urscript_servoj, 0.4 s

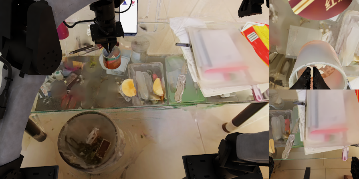R joints -14 77 99 -84 -5 -12, 275 -331 307, 48 -3 -88, -3 -100 1, 94. L joints -32 140 132 -80 -1 -41, 411 30 64, 2 0 -100, 15 -99 0, 6. Camera -82 0 558, 54 -8 -84, -8 -100 5
servoj([-0.2496, 1.3395, 1.7292, -1.4641, -0.0928, -0.2025]) # right
rq_move(0) # right
servoj([-0.5509, 2.4516, 2.3112, -1.4042, -0.0121, -0.7142]) # left
rq_move(239) # left

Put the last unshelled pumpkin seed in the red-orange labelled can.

servoj([-0.5719, 2.4553, 2.3213, -1.4162, 0.0113, -0.7318]) # left
rq_move(255) # left
